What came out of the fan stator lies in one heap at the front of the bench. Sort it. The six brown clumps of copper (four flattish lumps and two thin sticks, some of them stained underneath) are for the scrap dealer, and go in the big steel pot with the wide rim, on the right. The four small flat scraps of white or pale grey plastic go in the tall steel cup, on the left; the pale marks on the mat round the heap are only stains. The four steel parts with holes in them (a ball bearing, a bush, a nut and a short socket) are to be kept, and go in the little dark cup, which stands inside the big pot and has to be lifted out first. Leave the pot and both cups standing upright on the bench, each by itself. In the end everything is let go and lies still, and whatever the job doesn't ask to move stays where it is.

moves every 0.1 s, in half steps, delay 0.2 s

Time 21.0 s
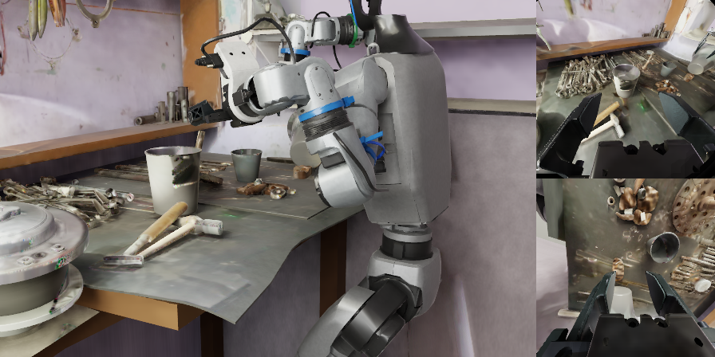C512 R507532560491599494401491510042e556485569 L478520467447528580582493557081e526538432

R441572412507436493493
R444578424507442493492
R447578432508444494495
R461568462509456499500
R475560486510464503500
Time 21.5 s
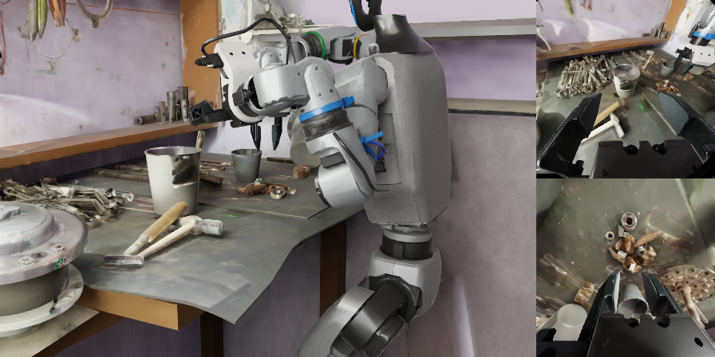C512 R495549537502600496409500459029e536491561 L478520467447528580582493557081e526538432

R486534505508482504500
R492514506505490504500
R495500506
R497500502
R497500502
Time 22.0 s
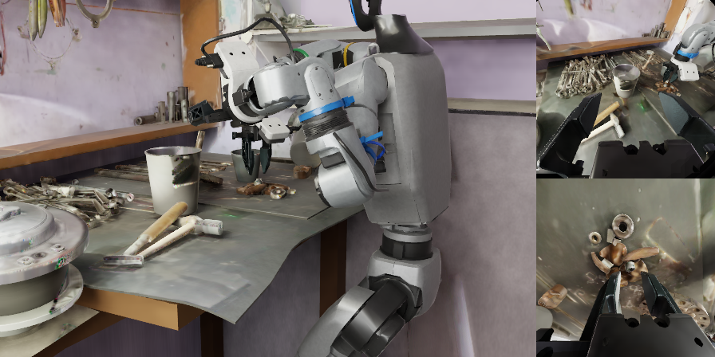C512 R492557534501600499416501445029e530497557 L478520467447528580582493557081e526538432

R497500502
hold
hold
hold
hold
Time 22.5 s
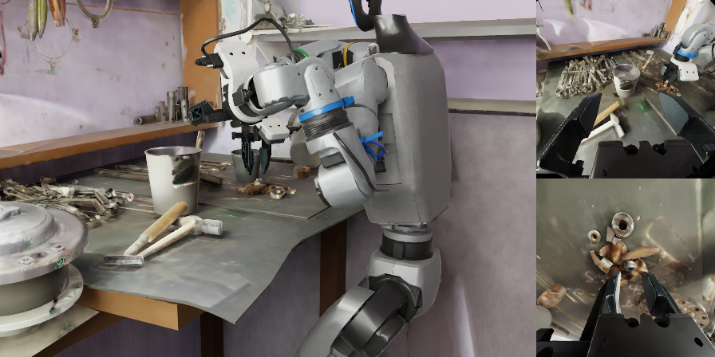C512 R492557535501600500417500445029e530497557 L478520467447528580582493557081e526538432

hold
R500506500
R503512500500498500500
R503518500
R503520500
R502522499
R500522500
R498516501
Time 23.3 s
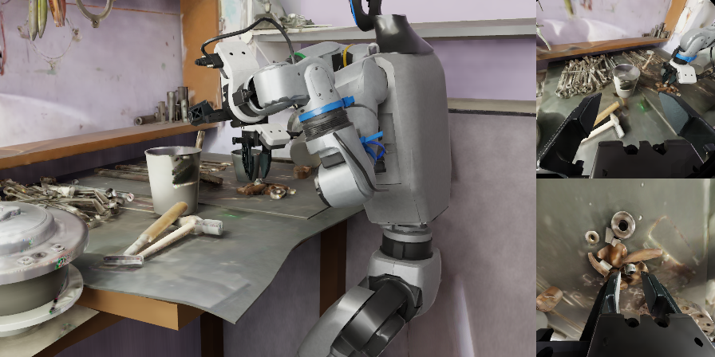C512 R492561534501600500417500444029e530498557 L478520467447528580582493557081e526538432

R500508503
hold
hold
hold
R503502500499500498494
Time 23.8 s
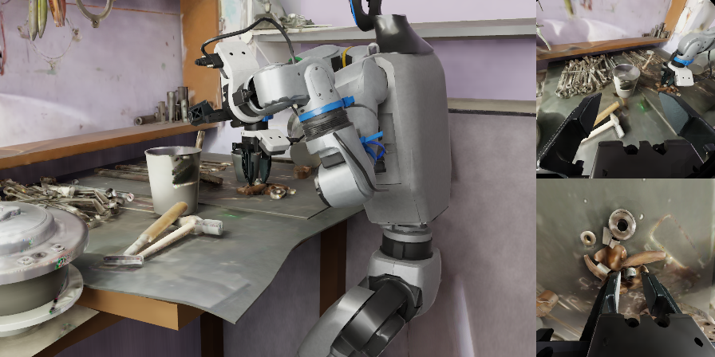C512 R492563534500600500417500444029e529500556 L478520467447528580582493557081e526538432

R501500502499500498494
R500500500500500500488
R500500500500500500488
R500500500500500500489
R500500500500500500491
R500500500500500500494
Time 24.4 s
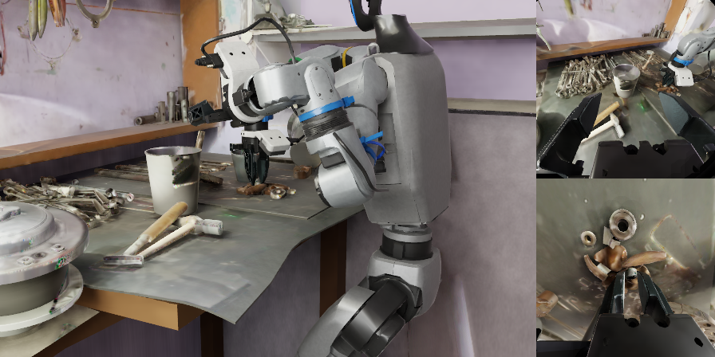C512 R492563534501600500417500444017e530500556 L478520467447528580582493557081e526538432

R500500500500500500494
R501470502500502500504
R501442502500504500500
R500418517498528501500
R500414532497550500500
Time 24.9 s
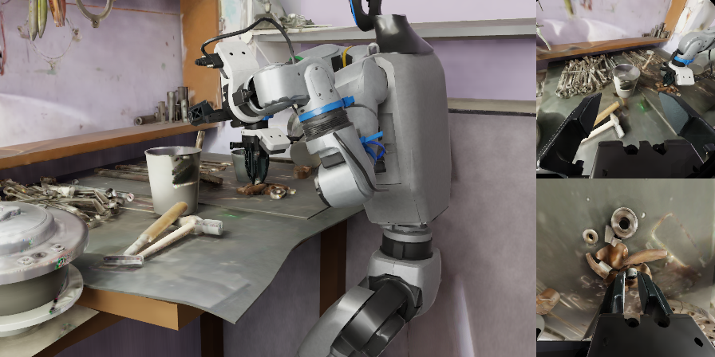C512 R492559536500600501417501445017e531498557 L478520467447528580582493557081e526538432

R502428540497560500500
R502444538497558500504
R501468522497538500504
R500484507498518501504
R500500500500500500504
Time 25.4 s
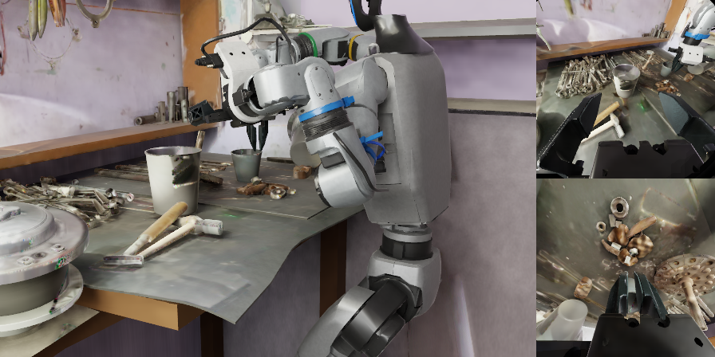C512 R493545544501600501402501479006e534490560 L478520467447528580582493557081e526538432

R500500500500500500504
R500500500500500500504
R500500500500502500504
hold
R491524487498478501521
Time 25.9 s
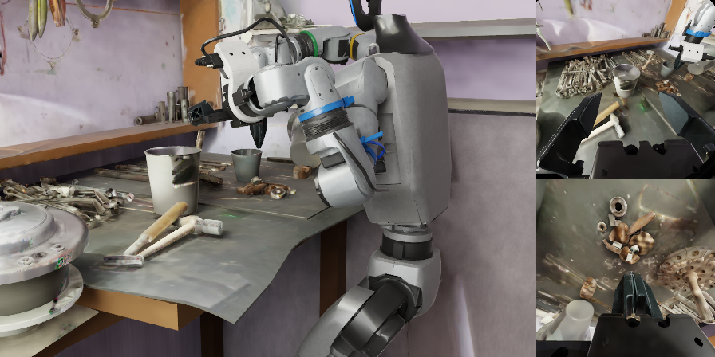C512 R493545544502600500402502480000e534491560 L478520467447528580582493557081e526538432

R484550474498454501521
R484562477500454503518
R488560489501468504506
R492536499501486504500
R494516502501494502500
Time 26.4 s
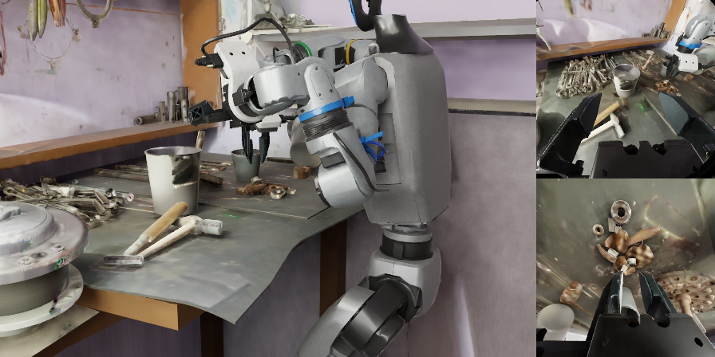C512 R491555540502600499409501459025e532495558 L478520467447528580582493557081e526538432

R496502501
hold
hold
hold
R498508501
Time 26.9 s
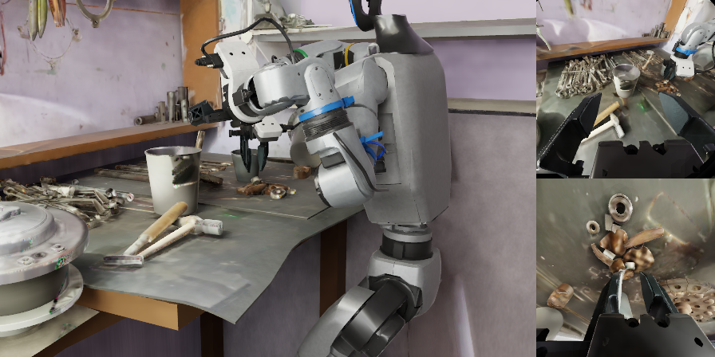C512 R491557540501600499410501456025e531497558 L478520467447528580582493557081e526538432

R498516501
R498514501
R498516501
R498518501
R500522500
R500522500
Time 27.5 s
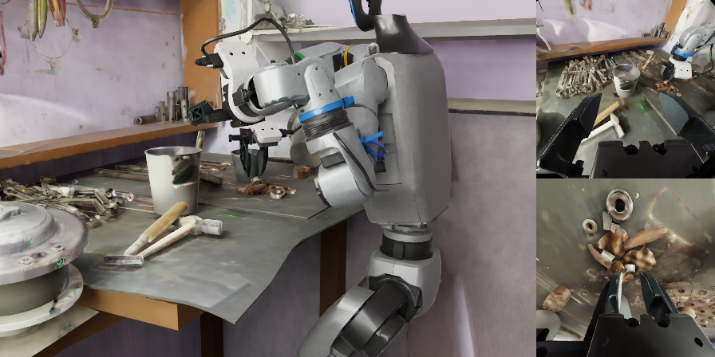C512 R491560540501600499410501456025e531499558 L478520467447528580582493557081e526538432

R500518500
R498510501
hold
hold
hold
